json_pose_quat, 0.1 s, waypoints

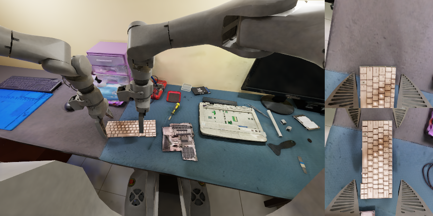R 294 127 55, 0 10 -100, 100 3 0, 114. L 285 304 25, 0 -5 -100, 100 3 0, 115. Base. Head 0 44. Camera -119 24 571, 70 0 -72, 0 -100 -1
{"right": {"position": [0.294, 0.127, 0.055], "rotation": [0.034, -0.695, -0.718, -0.035], "gripper": 0.114}, "left": {"position": [0.285, 0.304, 0.025], "rotation": [0.018, 0.698, 0.716, -0.016], "gripper": 0.115}, "base": [0.000, 0.000, 0.000], "head": [0.000, 0.773]}

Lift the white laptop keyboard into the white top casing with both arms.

{"right": {"position": [0.293, 0.133, 0.053], "rotation": [0.027, -0.690, -0.723, -0.036], "gripper": 0.115}, "left": {"position": [0.286, 0.304, 0.026], "rotation": [0.025, 0.697, 0.716, -0.024], "gripper": 0.117}, "base": [0.000, 0.000, -0.001], "head": [0.000, 0.767]}
